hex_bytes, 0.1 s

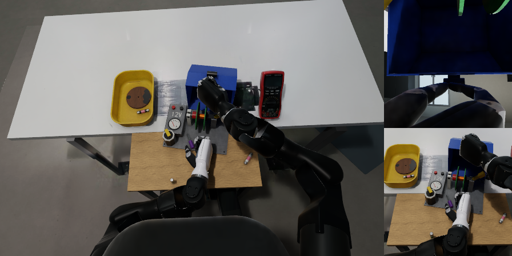R 40 665 458, 20 39 90, -97 -2 22, 0, tips -6 98 165, -6 127 174, -16 96 119, -34 97 119, -51 98 109. L -39 817 301, -58 43 69, 76 -2 65, 38, tips -14 89 171, -15 151 177, 1 103 122, 22 107 121, 38 109 117. Camera 853, -4 91 40, 100 5 0

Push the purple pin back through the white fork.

7E98038297FE7F47F7FFF800800800800800800800800800800800800800800800800800800800800800886800800800800800800800800800800800800800800800
